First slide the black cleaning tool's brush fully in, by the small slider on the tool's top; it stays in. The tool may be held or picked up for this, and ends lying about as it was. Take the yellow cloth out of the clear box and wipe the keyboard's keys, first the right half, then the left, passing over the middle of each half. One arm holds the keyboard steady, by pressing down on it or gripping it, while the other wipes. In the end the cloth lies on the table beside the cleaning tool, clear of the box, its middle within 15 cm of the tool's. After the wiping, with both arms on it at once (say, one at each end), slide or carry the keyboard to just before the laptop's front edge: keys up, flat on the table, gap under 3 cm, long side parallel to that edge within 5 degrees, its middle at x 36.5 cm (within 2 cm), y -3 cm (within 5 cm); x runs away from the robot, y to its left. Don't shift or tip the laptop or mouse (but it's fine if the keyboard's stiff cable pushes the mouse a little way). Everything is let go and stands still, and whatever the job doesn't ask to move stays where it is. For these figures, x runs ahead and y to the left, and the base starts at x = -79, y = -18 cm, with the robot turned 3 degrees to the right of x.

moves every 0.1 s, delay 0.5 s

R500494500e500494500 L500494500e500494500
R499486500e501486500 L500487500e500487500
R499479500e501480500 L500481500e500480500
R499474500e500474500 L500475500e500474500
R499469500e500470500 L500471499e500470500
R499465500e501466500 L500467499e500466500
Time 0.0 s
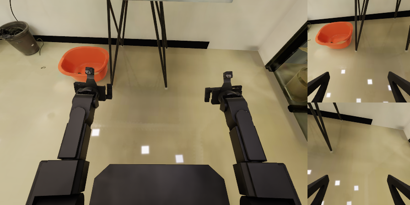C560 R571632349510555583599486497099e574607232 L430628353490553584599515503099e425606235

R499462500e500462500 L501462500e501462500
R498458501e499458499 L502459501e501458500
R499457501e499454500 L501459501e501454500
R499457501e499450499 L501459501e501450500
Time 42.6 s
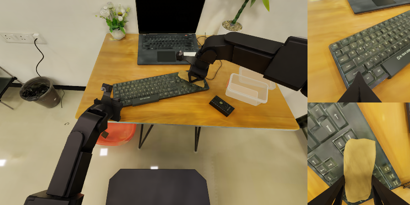C560 R539623358487598511538494592043e593547300 L459624330527553580594501467000e423606217

R477505478496498492500e484513501 L500510495
R499505481496498493500 L500510495
R519503489497497495500 L500510495
R535503496498499494500 L500510495
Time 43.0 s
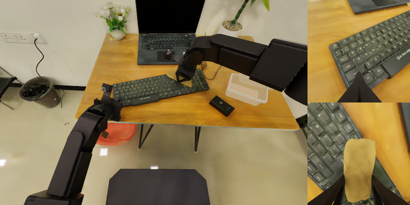C560 R522623358481597514538495592043e587550302 L459624330527553580594501467000e423606217

R548504500498501493500 L500510495
R548502501498500493500 L500510495
R545502502498500493500 L500510495
R533502508501501501500 L500510495
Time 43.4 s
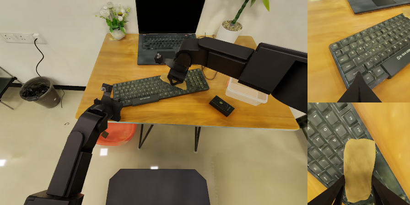C560 R519623352489599509535495594043e585552303 L459624330527553580594501467000e423606217

R524501514503502509500 L500510495
R503501508503502507500 L500510495
R484500503502502503500 L500510495
R464501493501499504500 L500510495
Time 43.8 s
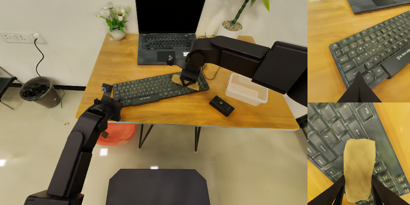C560 R536624353496600507533495594043e592549300 L459624330527553580594501467000e423606217

R452502489501497505500 L500510495
R446503483500495505500 L500510495
R449502484500497504500 L500510495
R452501486501497504500 L500510495
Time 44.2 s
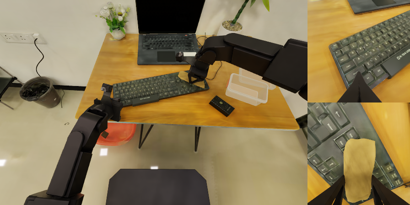C560 R539623357489599511537494593043e593549299 L459624330527553580594501467000e423606217

R452502486501497504500e478519501 L500510495
R452503485501497504500e476520500 L500510495
R449503483500497505500 L500510495
R451502485500497504500 L500510495
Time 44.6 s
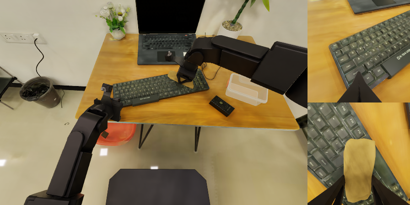C560 R521623355483598513538494592043e587553301 L459624330527553580594501467000e423606217

R452501486501498504500 L500510495
R454503486501498504500 L500510495
R455504485500498504500 L500510495
R455504486500498503500 L500510495
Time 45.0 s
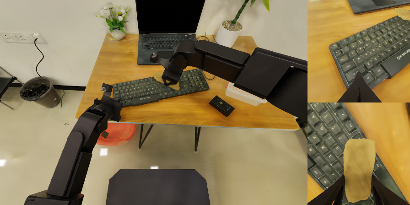C560 R504623352478597514537495593043e578557303 L459624330527553580594501467000e423606217

R456505488501499503500 L500510495
R459506488e468514497 L500510495
R459507487500499502500 L500510495
R471507481496500496500 L500510495
